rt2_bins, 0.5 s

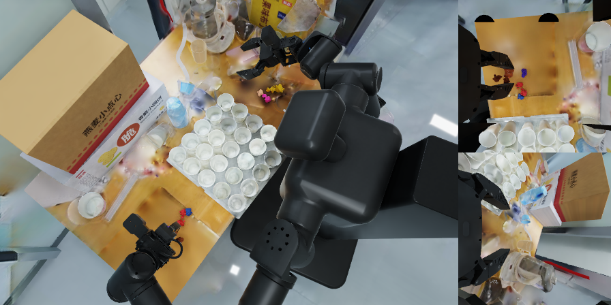R 377 -341 162, 79 22 -57, 27 -96 -1, 108. L 331 342 90, 4 -11 -99, -32 -94 9, 42. Camera 135 281 1184, 11 -26 -96, -91 -41 0

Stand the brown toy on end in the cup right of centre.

0 128 128 128 128 128 128 0 119 84 147 102 110 91 255
